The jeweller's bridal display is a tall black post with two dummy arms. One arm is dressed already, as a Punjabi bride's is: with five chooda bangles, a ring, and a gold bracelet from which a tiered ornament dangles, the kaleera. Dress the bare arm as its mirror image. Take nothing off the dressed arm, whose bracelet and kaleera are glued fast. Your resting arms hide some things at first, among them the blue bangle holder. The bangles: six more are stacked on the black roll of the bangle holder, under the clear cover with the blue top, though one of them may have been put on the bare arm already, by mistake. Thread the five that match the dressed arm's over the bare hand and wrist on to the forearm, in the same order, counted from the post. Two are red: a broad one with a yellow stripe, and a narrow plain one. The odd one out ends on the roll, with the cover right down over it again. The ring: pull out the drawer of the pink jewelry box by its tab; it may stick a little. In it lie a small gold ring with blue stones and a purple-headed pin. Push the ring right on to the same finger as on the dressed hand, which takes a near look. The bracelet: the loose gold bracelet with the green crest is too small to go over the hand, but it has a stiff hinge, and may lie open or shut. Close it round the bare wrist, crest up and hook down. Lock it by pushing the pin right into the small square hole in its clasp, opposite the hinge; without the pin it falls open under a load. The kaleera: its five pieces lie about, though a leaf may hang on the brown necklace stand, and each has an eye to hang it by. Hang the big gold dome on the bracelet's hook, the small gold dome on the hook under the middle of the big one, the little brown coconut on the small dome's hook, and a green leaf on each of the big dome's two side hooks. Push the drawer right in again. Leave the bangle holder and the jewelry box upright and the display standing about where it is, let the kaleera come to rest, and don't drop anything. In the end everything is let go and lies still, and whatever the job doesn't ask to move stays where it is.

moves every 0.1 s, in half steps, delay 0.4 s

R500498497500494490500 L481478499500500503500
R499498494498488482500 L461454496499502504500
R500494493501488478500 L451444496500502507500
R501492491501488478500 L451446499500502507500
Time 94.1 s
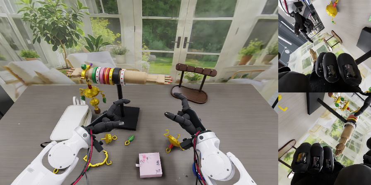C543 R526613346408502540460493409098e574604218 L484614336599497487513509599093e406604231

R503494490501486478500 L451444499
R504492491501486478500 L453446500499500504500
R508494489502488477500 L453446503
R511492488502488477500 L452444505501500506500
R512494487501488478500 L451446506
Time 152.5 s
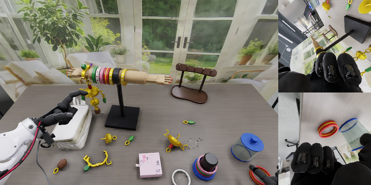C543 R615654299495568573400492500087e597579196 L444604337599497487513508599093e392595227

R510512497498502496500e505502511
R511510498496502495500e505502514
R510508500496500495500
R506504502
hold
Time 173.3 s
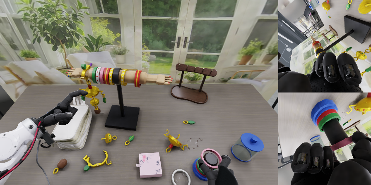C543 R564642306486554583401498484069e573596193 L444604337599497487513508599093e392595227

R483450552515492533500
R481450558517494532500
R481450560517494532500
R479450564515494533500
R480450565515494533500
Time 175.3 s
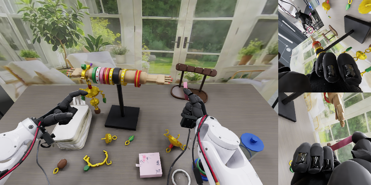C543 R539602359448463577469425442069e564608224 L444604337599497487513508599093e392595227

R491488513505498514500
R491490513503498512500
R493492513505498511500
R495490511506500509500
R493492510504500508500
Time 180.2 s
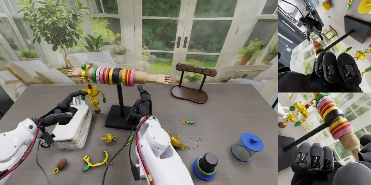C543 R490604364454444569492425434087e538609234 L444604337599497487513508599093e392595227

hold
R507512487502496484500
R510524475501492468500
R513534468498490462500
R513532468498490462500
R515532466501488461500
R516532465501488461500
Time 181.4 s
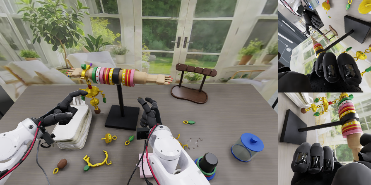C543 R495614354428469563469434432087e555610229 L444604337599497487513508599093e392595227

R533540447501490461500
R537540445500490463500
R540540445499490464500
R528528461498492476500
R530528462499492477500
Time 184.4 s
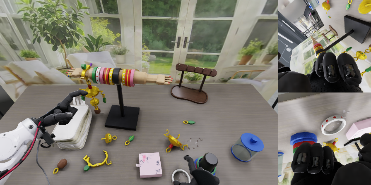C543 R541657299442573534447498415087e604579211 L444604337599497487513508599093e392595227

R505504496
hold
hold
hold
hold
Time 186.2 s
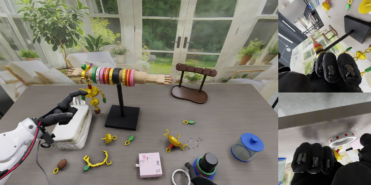C543 R543668297445576534448501414087e600583211 L444604337599497487513508599093e392595227

R496498502500500503492
R499498502502500501492
R500500503500500500492
R499500502500500500492
R499500502500500500492
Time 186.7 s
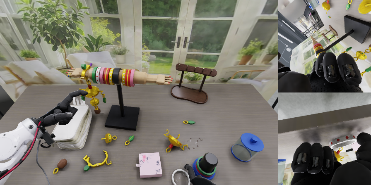C543 R543669297445576533449500414079e600583211 L444604337599497487513508599093e392595227

R498502499500500500492
R500502497500500500495
R501502498500500500495
R501502498500500500506
hold
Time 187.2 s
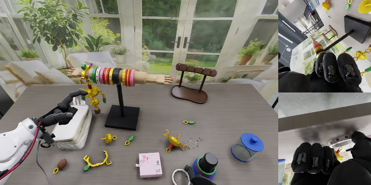C543 R543669297445576534448501414068e600583211 L444604337599497487513508599093e392595227

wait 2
R501460498
R500420497
R496400509503500517500
R496406512503502534500
R502412518503504540500
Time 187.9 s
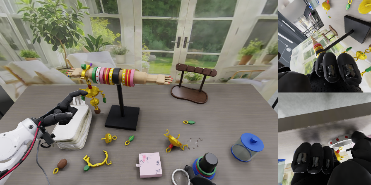C543 R544667296445577533448500415068e601581211 L444604337599497487513508599093e392595227

R501412523505504538500
R501414533505504538500
R501414540505504538500
R500414552505504538500
R499416556505502538500
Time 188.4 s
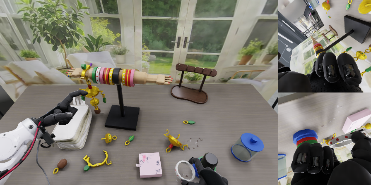C543 R543646299428560536447486416068e609568212 L444604337599497487513508599093e392595227

R498418565505502538500
R498422570505504538500
R497422579505504538500
R499426583505504538500
R499428590506506539500
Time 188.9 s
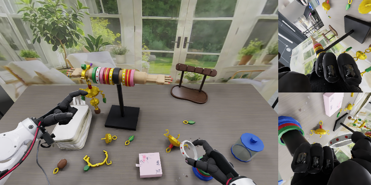C543 R543629309414534539451470418068e614560215 L444604337599497487513508599093e392595227

R498430595506508539500
R496438588507506535500
R494448580507504532500
R495460568504504528500
R494462567504506528500
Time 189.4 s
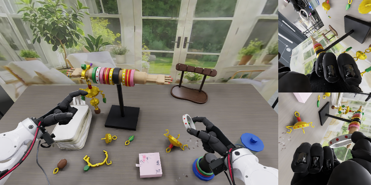C543 R542612330410500543462453420068e611568218 L444604337599497487513508599093e392595227

R491464570503506530500
R489468563504504525500
R487470562504504525500
R485474561503502527500
R487476555504502525500
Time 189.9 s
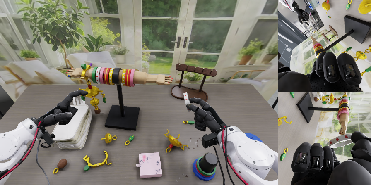C543 R541604346415476547472446421068e603582224 L444604337599497487513508599093e392595227

R493480537504502515500
R491486530502502514500
R490488527502502514500
R488488526502502514500
R490488520502502511500
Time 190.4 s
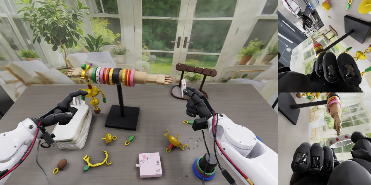C543 R538600359422460548481443420068e594592232 L444604337599497487513508599093e392595227

R492488519501502508500
R493488517501502508500
R494488515501500508500
R494490515503500507500
R495490514503502507500
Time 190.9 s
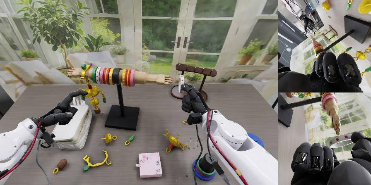C543 R536599364427453549485441421068e589595236 L444604337599497487513508599093e392595227

R497490508
R499490504
R500492503
R500492503
R500492503
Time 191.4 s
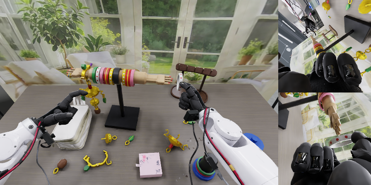C543 R535599367430449549488440421068e586597238 L444604337599497487513508599093e392595227

R499490502
R499492502
R500494500
hold
hold
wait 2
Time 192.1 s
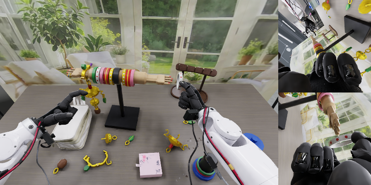C543 R535598367430448549488441421067e586597239 L444604337599497487513508599093e392595227

R479500505501498498500
R457500508
R434502509
R425502508
R421502510
R421500510
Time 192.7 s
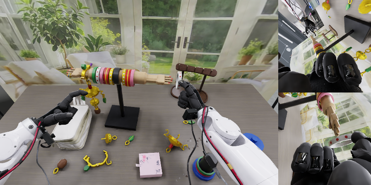C543 R533598368430448549488441420067e585598240 L444604337599497487513508599093e392595227

R421500510
R421500510
R421502510
R421502510
R421502510
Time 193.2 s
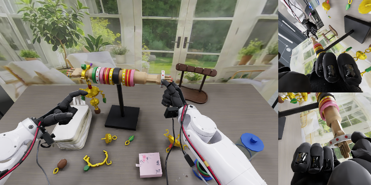C543 R516598370430448549488441420067e575601245 L444604337599497487513508599093e392595227

R421500510
R452500505499498502524
R480500500500498500524
R499502502498500499513
hold
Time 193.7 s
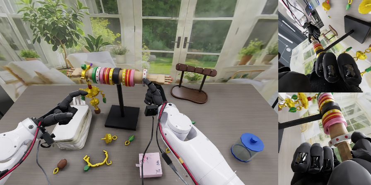C543 R496598373430448549488441420067e564604251 L444604337599497487513508599093e392595227

hold
hold
hold
R506518485
R513532475
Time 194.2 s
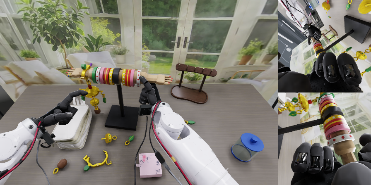C543 R493598373430448549488441420086e562604252 L444604337599497487513508599093e392595227

R517542470
R510528483
R508522486
R508520486
R509524484
R508518486
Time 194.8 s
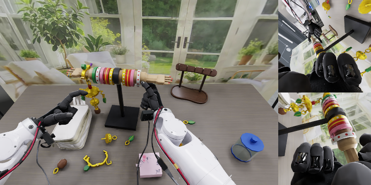C543 R496603369430448549489441420086e563605248 L444604337599497487513508599093e392595227

R507516487
R505514489
R505514489
R505514489
R503512492
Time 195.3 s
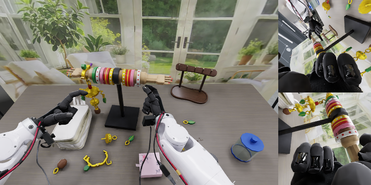C543 R497606367430448549489441420086e564605246 L444604337599497487513508599093e392595227

R501508496
R501504498
R501504498
R501506498
R501504498
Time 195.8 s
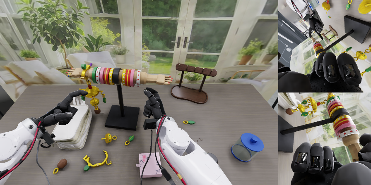C543 R498608365430448549489441420086e565605244 L444604337599497487513508599093e392595227

hold
hold
hold
hold
R523492482503498490500
R546482464505496479500
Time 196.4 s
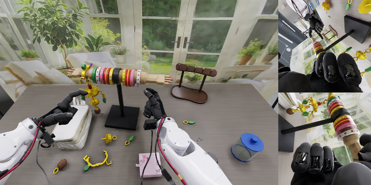C543 R498609365430448549488441420086e568605243 L444604337599497487513508599093e392595227

R559480459506496475500
R559480459504496474500
R560482457504496474500
R562482456506496475500
R562490456503496475500
R562496456503496475500
R563496457504496474500
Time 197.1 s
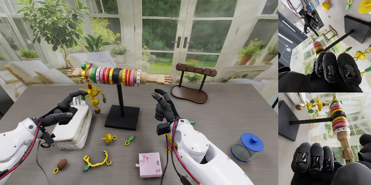C543 R510605355418462544480447418086e581600236 L444604337599497487513508599093e392595227

R540498472505498484500
R540502472503498485500
R549508464504498481500
R562510459503498475500
R537508473501498486500
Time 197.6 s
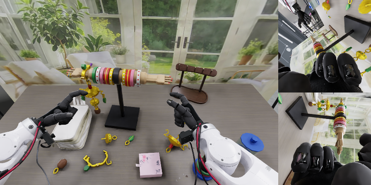C543 R524604345411478540473455415086e597589227 L444604337599497487513508599093e392595227

R537512473501498486500
R547518465504496481500
R559524459505496476500
R537518473501498486500
R534522473501498486500
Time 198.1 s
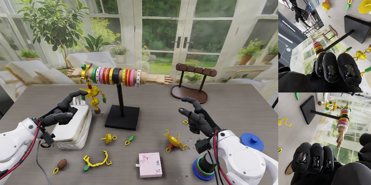C543 R534605338408489538469461414086e605579222 L444604337599497487513508599093e392595227

R543526467503498482500
R557536462502498480500
R538526475499498487500
R535530476501498486500
R541534470503498482500
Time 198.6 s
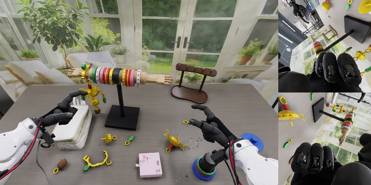C543 R546610329407504535465470411086e612565219 L444604337599497487513508599093e392595227

R553548464502498480500
R534532477499498487500
R532534479499500487500
R538538475502498484500
R546554467501498481500
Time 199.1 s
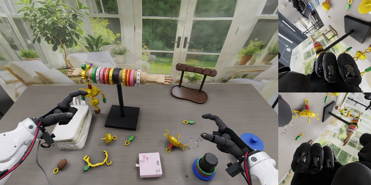C543 R555617322407515534463476410086e615555220 L444604337599497487513508599093e392595227

R531536478501500488500
R530538479501500488500
R534546477503498485500
R543558472503500482500
R527536483501500488500
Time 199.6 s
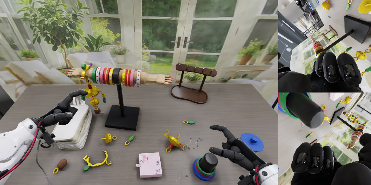C543 R564628315409527532462483409086e616552220 L444604337599497487513508599093e392595227

R523538485501500488500
R527550483503498485500
R532558479503500482500
R523538489503502490500
R515532493501502491500
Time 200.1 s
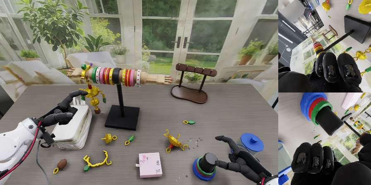C543 R571638310413538530463490408086e615557217 L444604337599497487513508599093e392595227

R512532494503500490500
R511532495503500490500
R510526497503500492500
R508520499
R506516499501500496500
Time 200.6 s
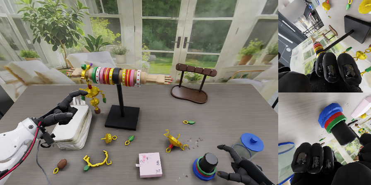C543 R575649306418548530464496407086e612563213 L444604337599497487513508599093e392595227

R506514499
R506512499501500496500
R504514498
R503512500502502497500
R503508500
